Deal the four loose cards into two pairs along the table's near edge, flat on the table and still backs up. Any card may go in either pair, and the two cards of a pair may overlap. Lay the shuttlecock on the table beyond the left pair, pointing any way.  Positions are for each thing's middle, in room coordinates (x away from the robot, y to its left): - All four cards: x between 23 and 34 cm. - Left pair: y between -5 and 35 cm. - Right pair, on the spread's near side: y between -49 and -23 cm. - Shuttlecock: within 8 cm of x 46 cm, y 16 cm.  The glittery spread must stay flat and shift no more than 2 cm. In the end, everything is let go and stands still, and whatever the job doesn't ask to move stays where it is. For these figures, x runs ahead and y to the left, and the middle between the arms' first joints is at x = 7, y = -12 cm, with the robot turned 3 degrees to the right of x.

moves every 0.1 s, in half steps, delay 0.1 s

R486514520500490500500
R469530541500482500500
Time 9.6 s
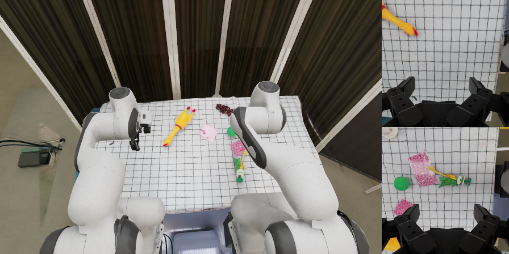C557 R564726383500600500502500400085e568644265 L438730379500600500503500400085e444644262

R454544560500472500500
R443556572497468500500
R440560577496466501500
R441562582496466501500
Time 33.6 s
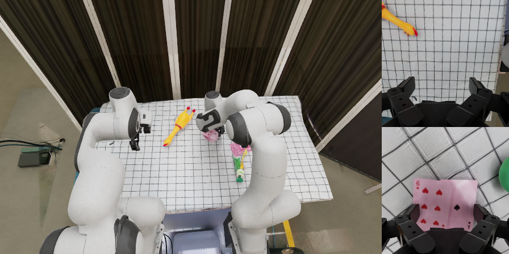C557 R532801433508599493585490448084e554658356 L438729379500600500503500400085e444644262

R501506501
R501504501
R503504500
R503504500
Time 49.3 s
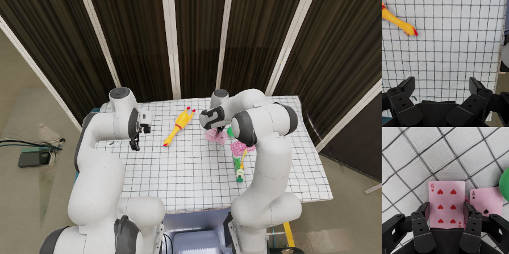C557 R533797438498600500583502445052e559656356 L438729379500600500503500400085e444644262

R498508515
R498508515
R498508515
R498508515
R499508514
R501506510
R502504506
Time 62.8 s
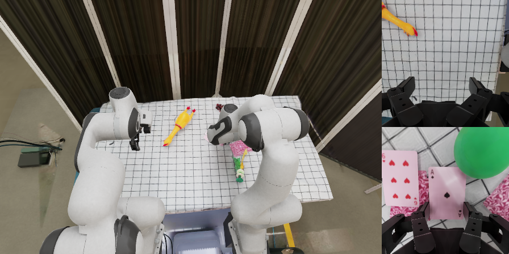C557 R542800419495600503587505452052e563650348 L438730379500600500503500400085e444644262

R481482469
R484482476
R488482484
R494482490
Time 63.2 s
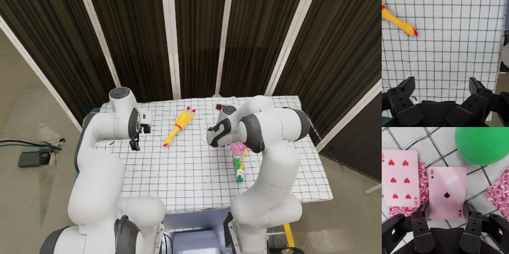C557 R540800415495600502588505452052e562649346 L438730379500600500503500400085e444644262

R493482493
R493482493
R493482493
R493482493
R493482493
R493482493
R495482494
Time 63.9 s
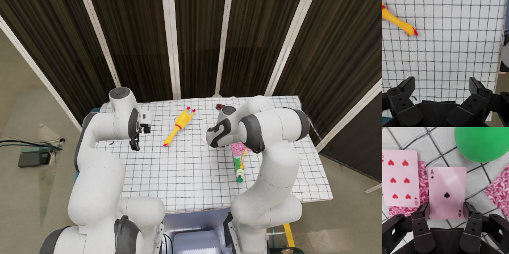C557 R540800415495600502587505452052e562649346 L438730379500600500503500400085e444644262

R497482500
R501484504
R502488506
R502494506
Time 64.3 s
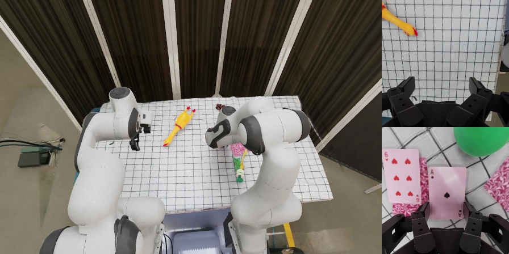C557 R539798414495600502587505450052e562647344 L438730379500600500503500400085e444644262

R502496506
R502496506
R502496506
R502496506
R502496506
R501496507
R502498506
R502498506
R501500504
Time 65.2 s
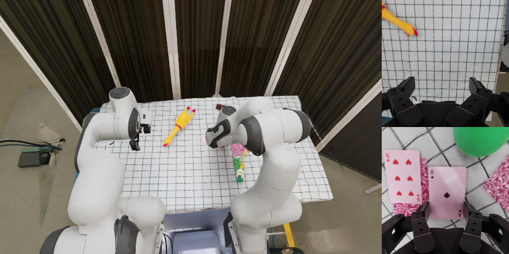C557 R539798414495600503587506450052e562647343 L438730379500600500503500400085e444644262

R501500504
R501486504
R501474504
R495462510
R491454514
R473460532496500496490
R457468551495502494490
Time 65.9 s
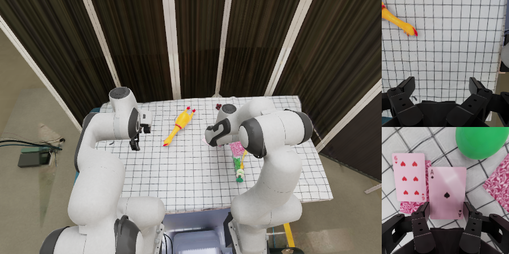C557 R538793415495600503586506450052e561646341 L438730379500600500503500400085e444644262

R447484566494502490490
R448500571494500490490
R459514566494500490490
R475534557493500493490
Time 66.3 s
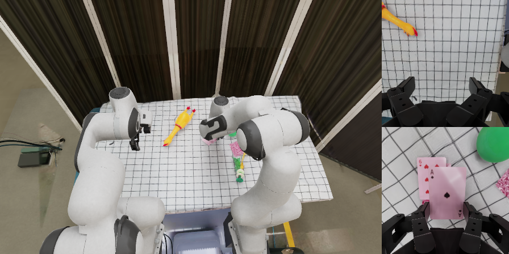C557 R531788420497600502586503449052e559645340 L438730379500600500503500400085e444644262

R487546549495500494490
R496548541495500494490
R502548533496498496490
R504542526498498494490
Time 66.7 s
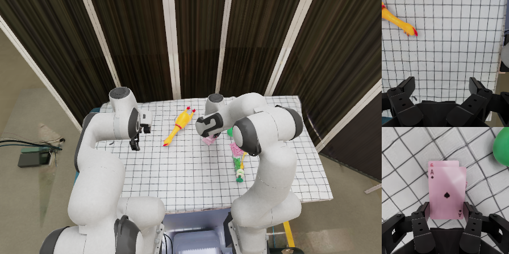C557 R526790425499600501585502448052e557649345 L438730379500600500503500400085e444644262

R504540523
R506534522
R504534523
R504534523
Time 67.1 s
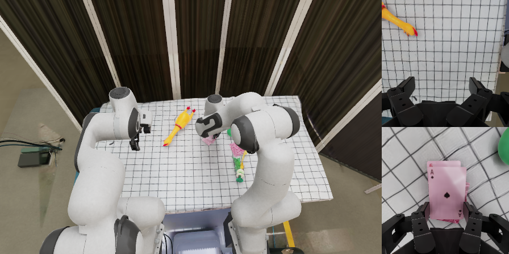C557 R526794425499600499585500448052e557651348 L438730379500600500503500400085e444644262

R506532524
R506528524
R504524523
R504520523
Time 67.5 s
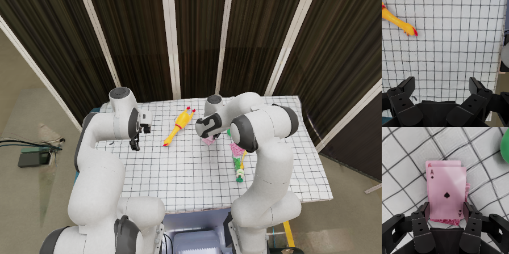C557 R526795425500600498585499448052e556652349 L438730379500600500503500400085e444644262

R504518523
R504518523
R504518523
R505518520
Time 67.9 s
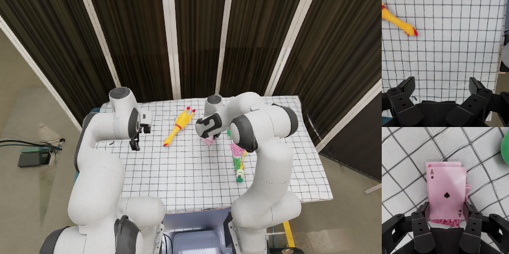C557 R526796426500600499586499448052e556652350 L438730379500600500503500400085e444644262

R502514514
R500508508
R498502504
hold
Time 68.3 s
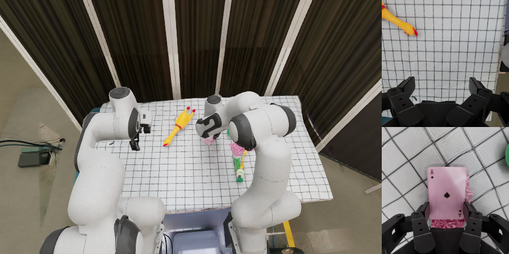C557 R527798428501600499586499449052e556654352 L438730379500600500503500400085e444644262

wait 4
R501502499
hold
R501502499500500500520
R500504500500500500520
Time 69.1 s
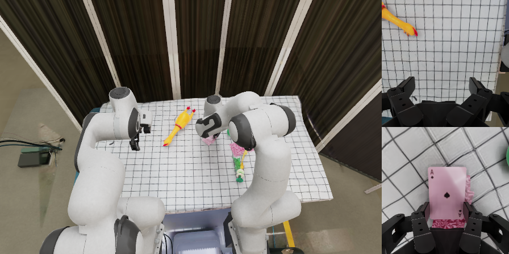C557 R527798428501600500586499449052e556654352 L438730379500600500503500400085e444644262

R500488500500500500520
R499472499499500501511
R504454507
R509440513
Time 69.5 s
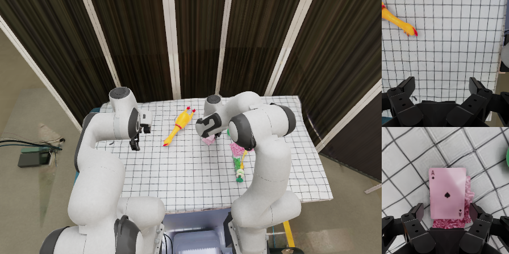C557 R527797429501600500586499449072e556654352 L438730379500600500503500400085e444644262

R517444519
R524456521
R526470520
R525482516494498502500
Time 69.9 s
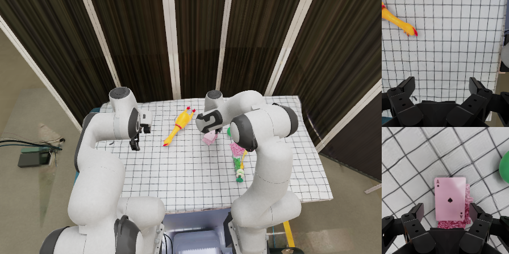C557 R528792433501600502585500448072e557652350 L438730379500600500503500400085e444644262

R521488511494496502500
R514496506494496502500
R511504503494496502500
R507512502494496502500
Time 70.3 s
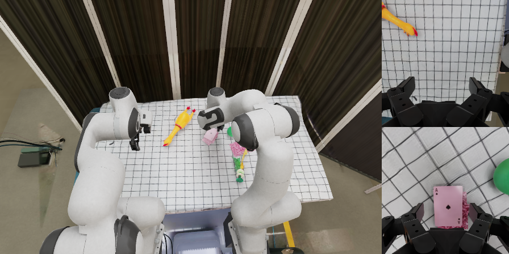C557 R531790436502600502585500447072e558652351 L438730379500600500503500400085e444644262

R507516502494496502500
R507514502494496502500
R505508503494494502500
R504504502494494502500
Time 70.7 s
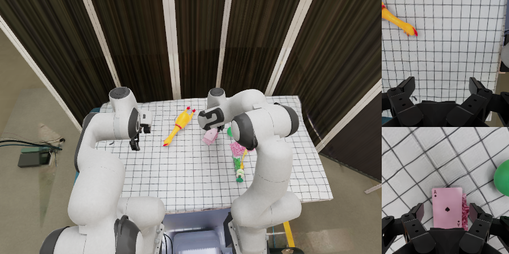C557 R531792437502600502585499447072e558653352 L438730379500600500503500400085e444644262

R504500502496494504500
R503500500494496502500
R504500499494496502500
R503500497494496502500
R504500496494496502500
R504500496494496502500
R504498496494496502500
R504498496494496502500
R504498496494496502500
R504498496494496502500
R504498496494496502500
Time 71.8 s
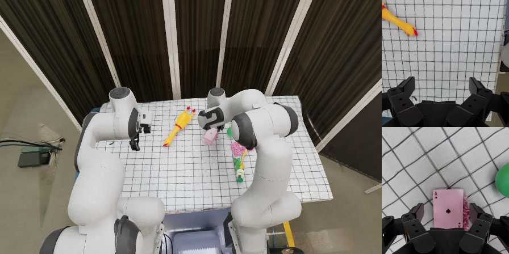C557 R531792437502600502585499447072e558654352 L438730379500600500503500400085e444644262

R502498496496496504500
hold
R497500497
R495500497
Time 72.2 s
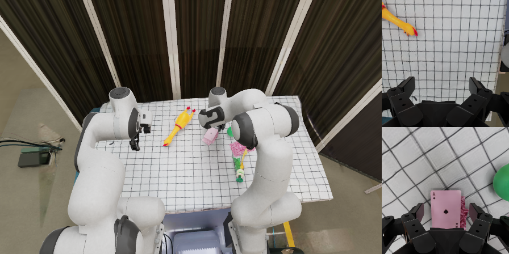C557 R533792437501600500586499449072e558654352 L438730379500600500503500400085e444644262

R495500497
R493500495
R495500497
R495500497
R495500497
R495500497
R495500497
R496500498
hold
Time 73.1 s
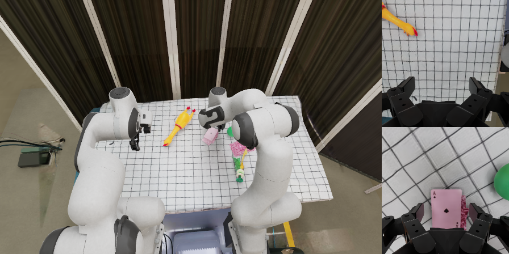C557 R532792437501600500586499449072e558654353 L438730379500600500503500400085e444644262

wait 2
R501514501
R503524503
R502530506
R501528507
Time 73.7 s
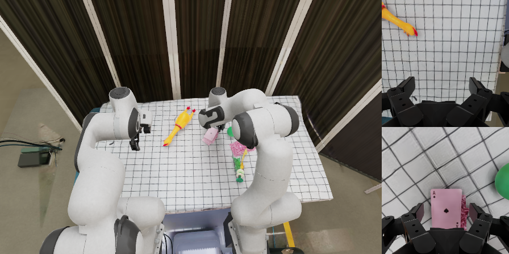C557 R532793437500600499586499449072e559654353 L438730379500600500503500400085e444644262

R501526510
R501524510
R501522510
R501516510
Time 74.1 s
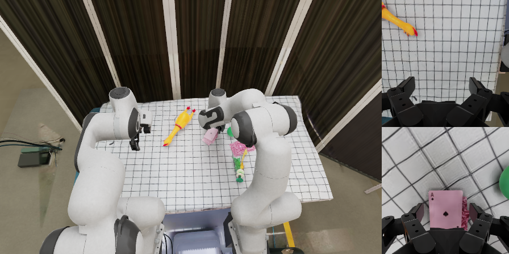C557 R532797436500600497586498449072e558656355 L438730379500600500503500400085e444644262

R502516511507500499500
R502516511507500499500
R504512510506500498500
R504510510506500498500
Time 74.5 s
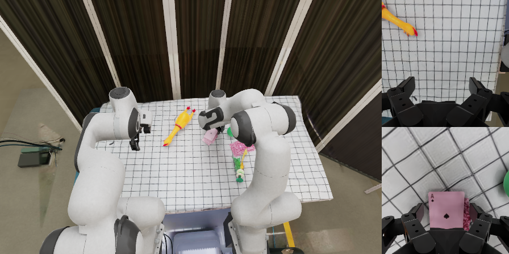C557 R532799436500600497586499449072e558657357 L438730379500600500503500400085e444644262

R504506510506500498500
R504504510506500498500
R504502510506500498500
R504502510506500498500
R504504510506500498500
R505504509506500498500
R504504507506500498500
R504504507506500498500
R504502507506500498500
R504502507506500498500
R504502507506500498500
R504502507506500498500
R504502507506500498500
R504502507506500498500
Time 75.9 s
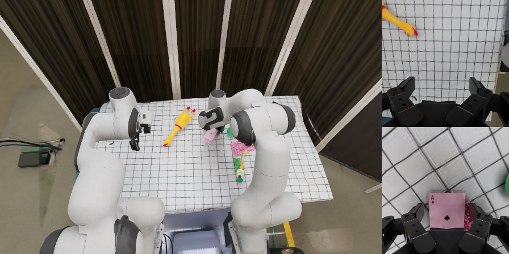C557 R532800437500600497586499449072e558658357 L438730379500600500503500400085e444644262

R503504503
hold
hold
hold
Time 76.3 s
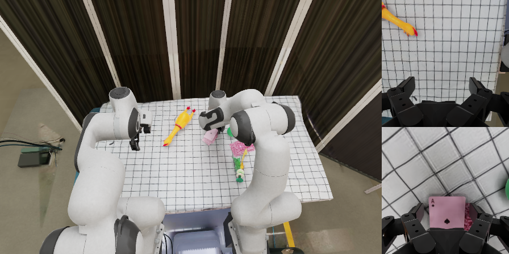C557 R532800438500600499586499449072e558658357 L438730379500600500503500400085e444644262

hold
hold
hold
hold
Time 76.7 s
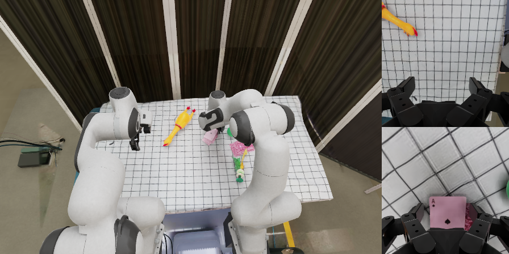C557 R532800438501600499586499449072e558658358 L438730379500600500503500400085e444644262

hold
hold
R501496499
R500496500
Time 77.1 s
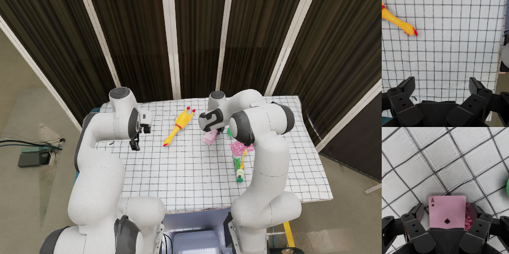C557 R532800438501600499586499448072e558658357 L438730379500600500503500400085e444644262

R500496500
R500496500500500500494
R500494500500500500494
R500494500500500500491
R500494500500500500495
R500494500500500500491
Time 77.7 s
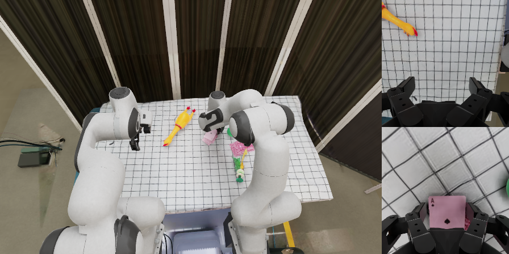C557 R532800438501600499586499448064e558658357 L438730379500600500503500400085e444644262

R500494500500498500494
R499494499500498500491
R500498497500498500494
R500498497499500501490
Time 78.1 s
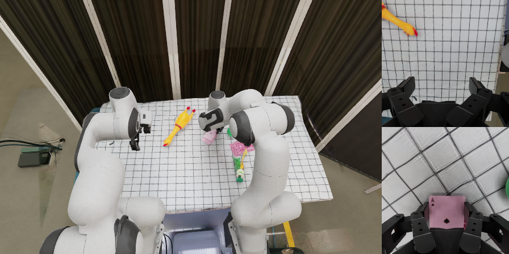C557 R532800438501600500586499448053e558658357 L438730379500600500503500400085e444644262

R500498497499500501491
R500490497499500501483
R500482497499500501483
R500472497499500501483
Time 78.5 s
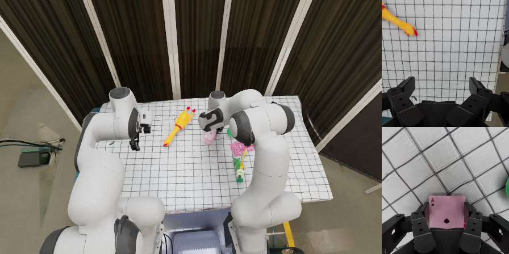C557 R532800438501600500586499448052e558658357 L438730379500600500503500400085e444644262

R499464496
R500468494
R501476489
R501484486
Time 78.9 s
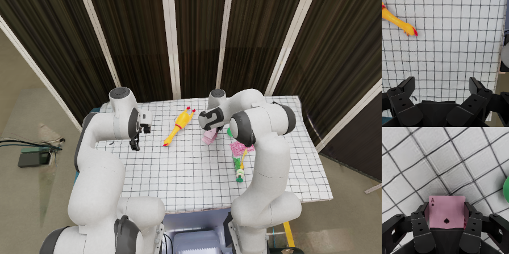C557 R532797440501600502586500448052e558657356 L438730379500600500503500400085e444644262

R501490483
R499492484
R501492486
R501492486
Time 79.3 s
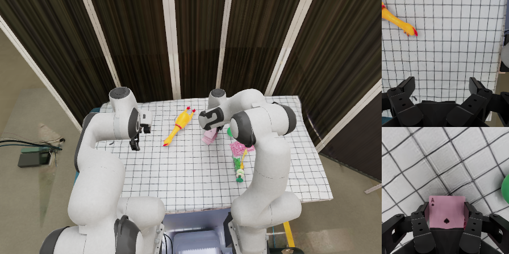C557 R532796439501600502586500449052e558656355 L438730379500600500503500400085e444644262

R499492487
R499492487
R499492487
R499492487
R499492487
R499490490
R499492493
R502494496
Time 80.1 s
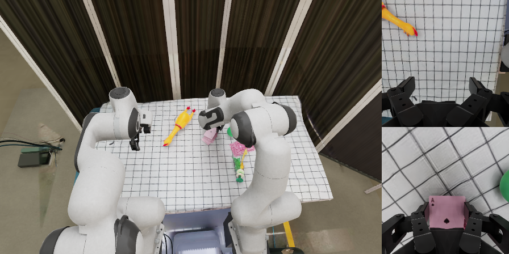C557 R532796438501600500586499448052e558656355 L438730379500600500503500400085e444644262

R502498496
hold
hold
hold
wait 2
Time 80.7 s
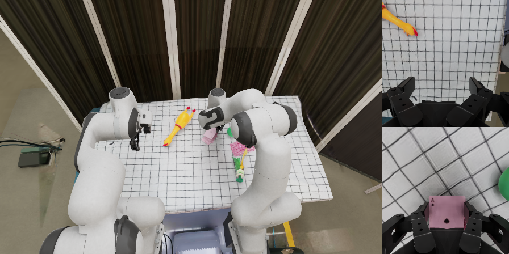C557 R532795438501600500585499448052e558656355 L438730379500600500503500400085e444644262

hold
hold
hold
hold
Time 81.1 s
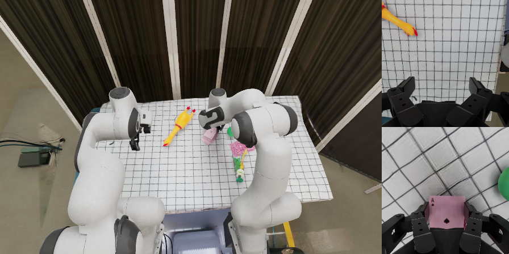C557 R532795438500600499585499448052e558656355 L438730379500600500503500400085e444644262

hold
R500486500 L507504502491490490460
R500472500 L515508505483480481460
R499454499 L524512508475472472460
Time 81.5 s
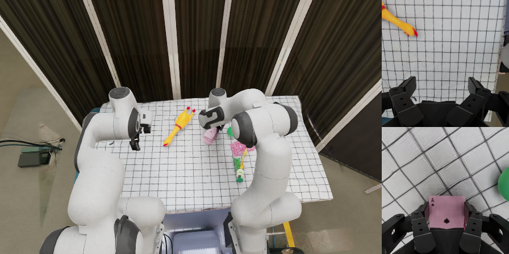C557 R532795438500600499586499449052e558655354 L439730379502600499504499400077e444643262

R497440497 L525514516469468468468
R495430491501512499490 L528518523465466467478
R495424486501524499490 L531520526464466465487
R490422477501536499490 L535520530462466467500
